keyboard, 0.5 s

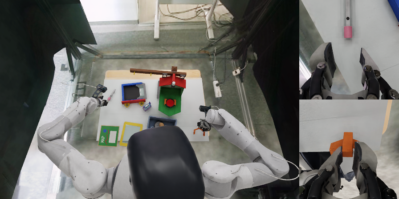R 338 1152 281, -9 100 3, 98 10 -15, 16. L -340 1186 494, 23 84 48, 90 0 -44, 43. Camera 1239, -1 92 39, 100 1 0

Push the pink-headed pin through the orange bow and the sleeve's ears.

R> a27 r37 w27 i16 q10 j6 x16
